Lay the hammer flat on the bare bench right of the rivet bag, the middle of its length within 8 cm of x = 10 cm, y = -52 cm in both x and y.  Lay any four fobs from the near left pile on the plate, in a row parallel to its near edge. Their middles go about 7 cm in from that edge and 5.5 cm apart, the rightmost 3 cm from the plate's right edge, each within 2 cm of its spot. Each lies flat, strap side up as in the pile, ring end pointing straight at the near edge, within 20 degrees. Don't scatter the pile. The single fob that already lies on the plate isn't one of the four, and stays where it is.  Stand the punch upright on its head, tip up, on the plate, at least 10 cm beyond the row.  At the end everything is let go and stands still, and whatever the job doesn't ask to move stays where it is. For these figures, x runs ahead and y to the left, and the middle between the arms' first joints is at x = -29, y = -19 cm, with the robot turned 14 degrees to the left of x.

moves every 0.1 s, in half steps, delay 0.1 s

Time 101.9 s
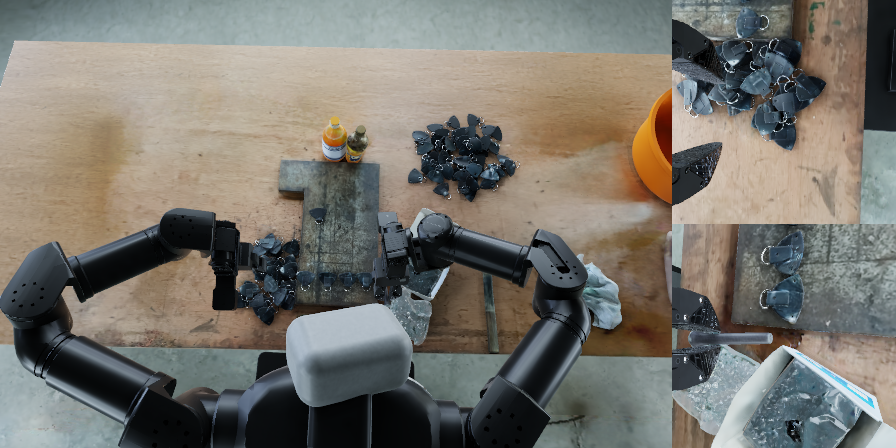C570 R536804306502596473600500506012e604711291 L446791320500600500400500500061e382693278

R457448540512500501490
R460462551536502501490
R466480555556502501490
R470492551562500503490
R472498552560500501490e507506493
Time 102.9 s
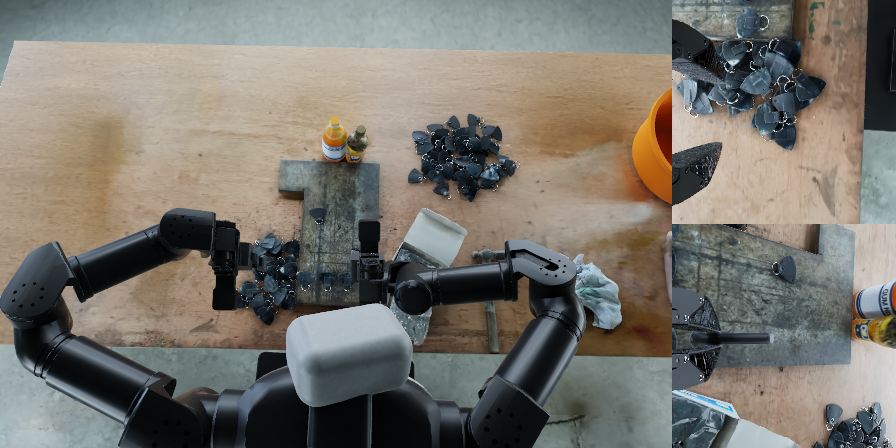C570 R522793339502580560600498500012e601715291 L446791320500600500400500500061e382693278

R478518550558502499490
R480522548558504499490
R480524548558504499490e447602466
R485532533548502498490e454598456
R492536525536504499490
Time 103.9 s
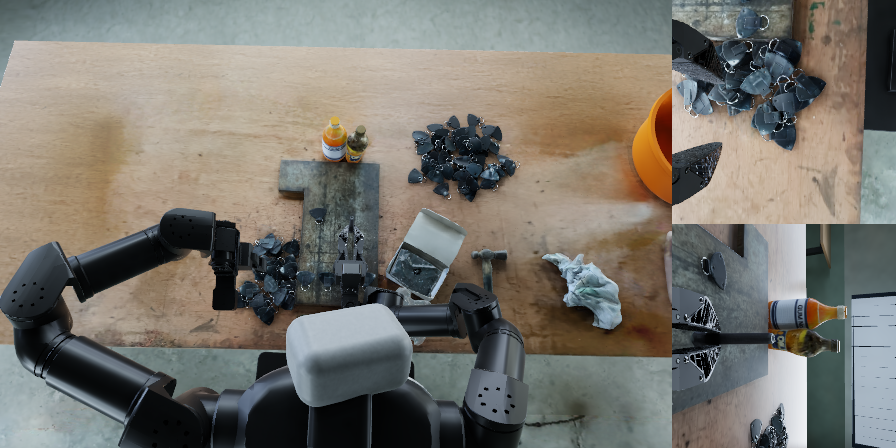C570 R515806358505525597600499495012e582748279 L446791320500600500400500500061e382693278

R496510496
R496500498
R496500498
R496500498
hold
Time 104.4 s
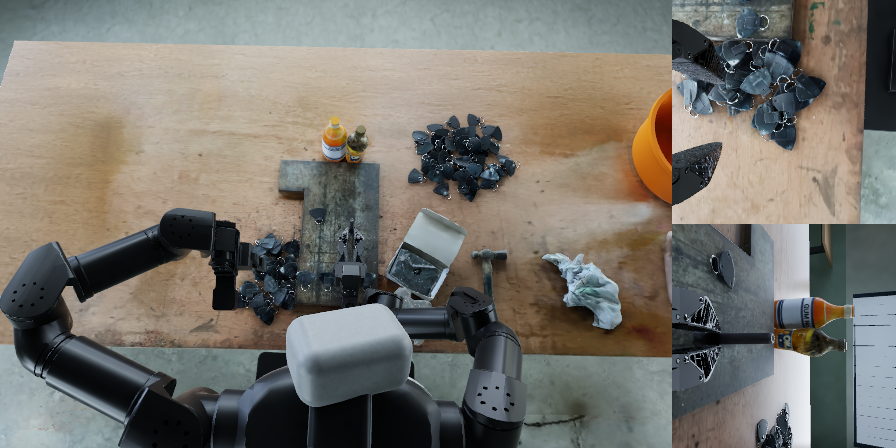C570 R515809358505525597600499495012e581750278 L446791320500600500400500500061e382693278

hold
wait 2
R500504500
R500506500
R500506500
R500506500
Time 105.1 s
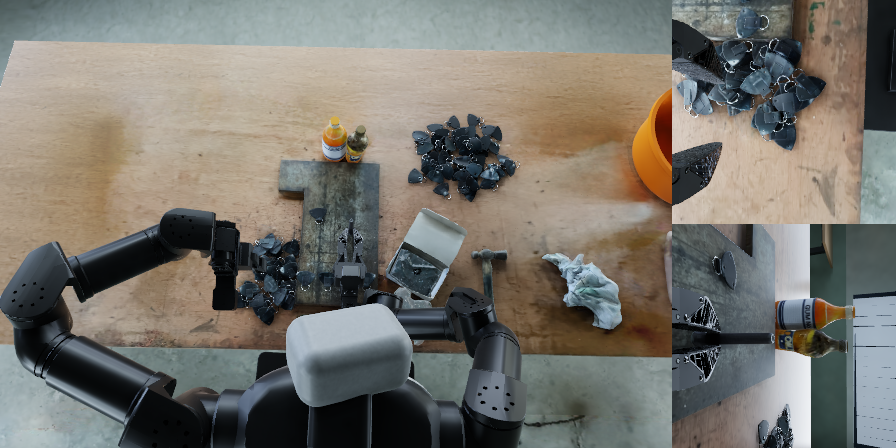C570 R514809357505525597600499495012e580751277 L446791320500600500400500500061e382693278

R500508500e502514480
R500508500e504516478
R506510498
R506510500
R500500500
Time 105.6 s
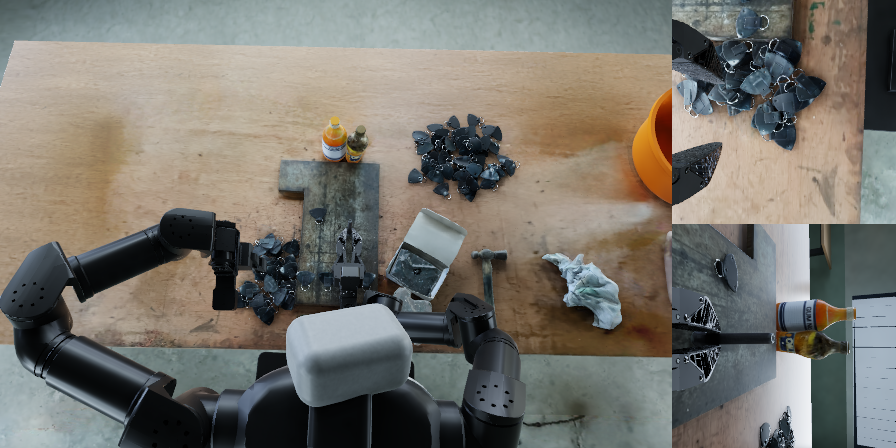C570 R514810358504524597600500496012e580753274 L446791320500600500400500500061e382693278

R500500500500500500490
hold
hold
R500502500500500500523
R500502500500500500523
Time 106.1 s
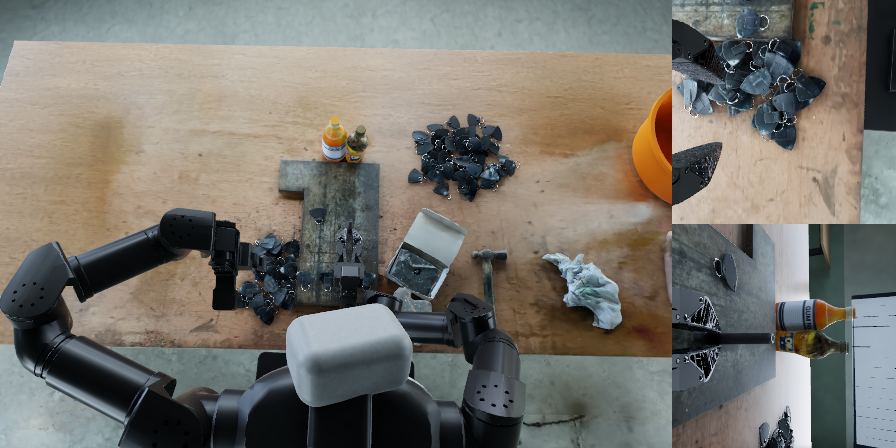C570 R514810358504524597600500496012e580753274 L446791320500600500400500500061e382693278

R500502498500500500520
R500500498500500500509
hold
hold
hold
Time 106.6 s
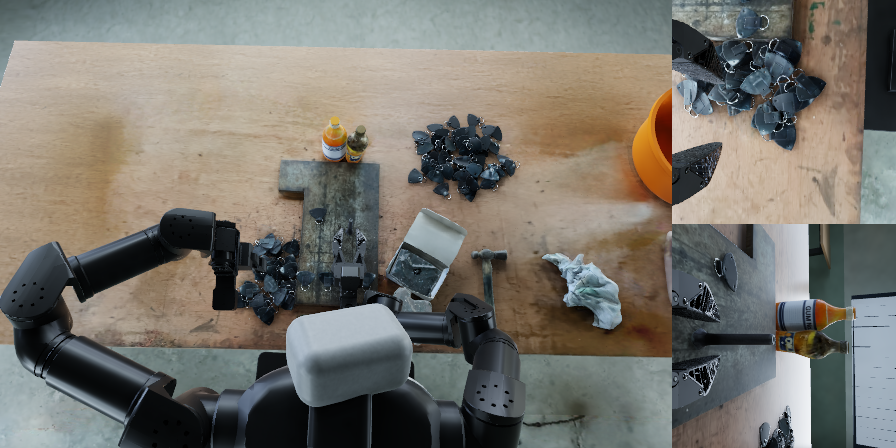C570 R514810358504524597600500496034e581753274 L446791320500600500400500500061e382693278

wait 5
R498488478
R498476456
R510454431
R525434418e575496458
R556420429e603484439
R588418447
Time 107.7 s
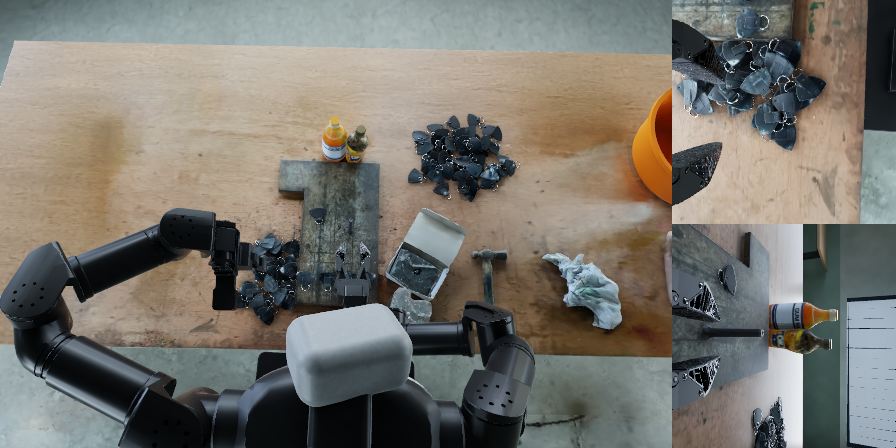C570 R517799343503523597600499497034e591751270 L446791320500600500400500500061e382693278

R594420466
R576426472e587456441
R554448477e563474437
R543468482
R517484493
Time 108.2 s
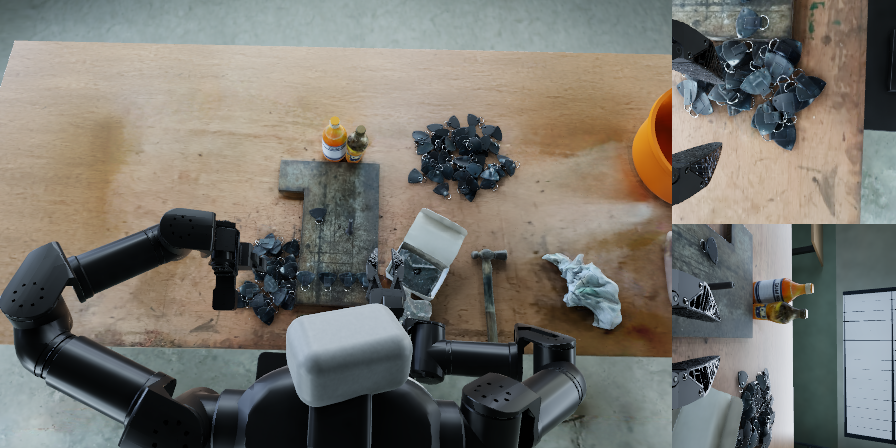C570 R536783334504524597600500496034e612742257 L446791320500600500400500500061e382693278

R506494500
hold
hold
hold
hold
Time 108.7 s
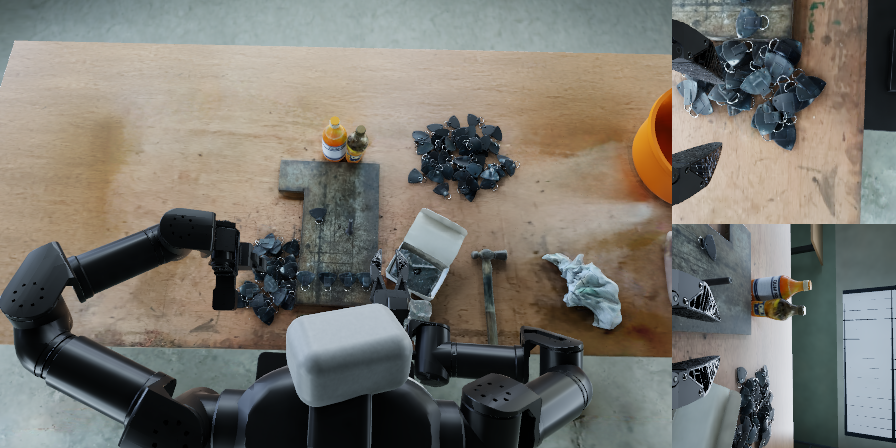C570 R537782334504524597600500496034e614741256 L446791320500600500400500500061e382693278

hold
hold
hold
hold
hold
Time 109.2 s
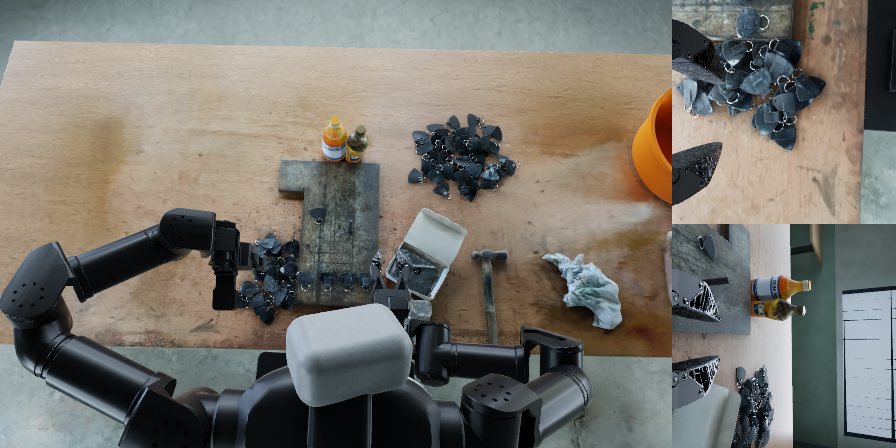C570 R537782334504524597600500496034e614741256 L446791320500600500400500500061e382693278

hold
hold
hold
hold
hold
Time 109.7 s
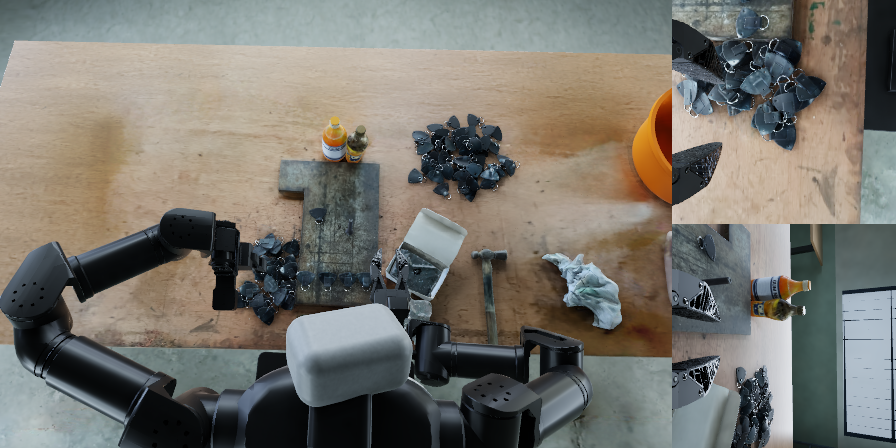C570 R537782334504524597600500496034e614741256 L446791320500600500400500500061e382693278

done
